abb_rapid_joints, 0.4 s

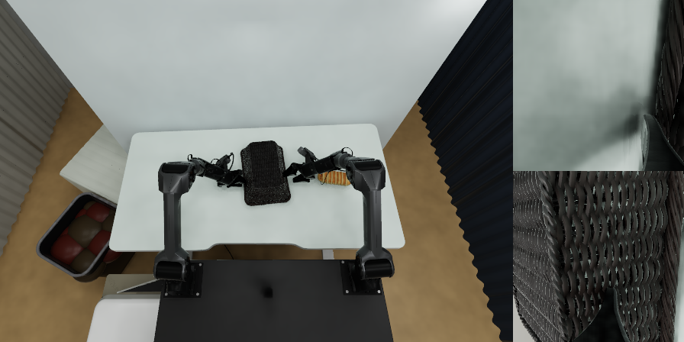R joints 2 146 -85 69 56 -52, 418 -98 45, -1 76 -65, 1 -65 -76, 69. L joints -6 143 -80 -67 47 45, 402 113 25, 6 -70 -71, 7 -71 70, 23. Camera -145 36 1144, 47 1 -88, -1 -100 -1
T_ROB_R: MoveAbsJ [2.1,146.4,-85.0,69.2,56.1,-52.5], vmax, fine, tool0;
T_ROB_R: g_MoveTo 68.8;
T_ROB_L: MoveAbsJ [-5.6,143.4,-79.9,-67.5,47.5,44.8], vmax, fine, tool0;
T_ROB_L: g_MoveTo 23.3;

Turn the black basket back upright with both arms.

T_ROB_R: MoveAbsJ [3.4,146.4,-85.5,70.8,57.5,-53.2], vmax, fine, tool0;
T_ROB_R: g_MoveTo 80.7;
T_ROB_L: MoveAbsJ [-7.0,143.9,-80.4,-68.0,47.8,44.2], vmax, fine, tool0;
T_ROB_L: g_MoveTo 22.0;
